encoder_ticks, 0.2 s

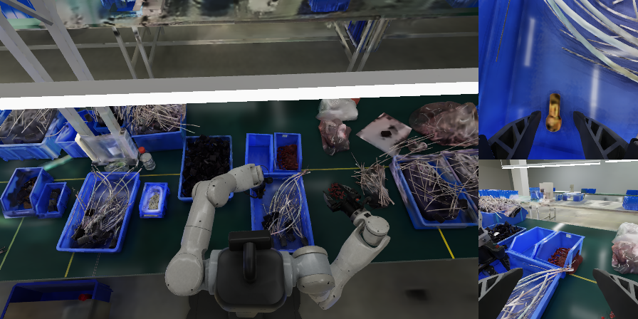R joints -97 -73 149 -119 -1 40 82, 359 -401 275, 88 37 -28, 39 -92 1, 82. L joints 173 103 -123 -55 -94 24 -26, 500 -105 32, 15 -26 -96, -99 -9 -13, 39. Camera -157 36 1321, 56 -2 -83, -4 -100 -1
943,1216,3749,695,2042,2502,2984,82,4014,3217,650,1427,982,2321,1756,39

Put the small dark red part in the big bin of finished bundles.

943,1216,3749,695,2042,2502,2984,82,3911,3182,634,1329,979,2331,1739,39
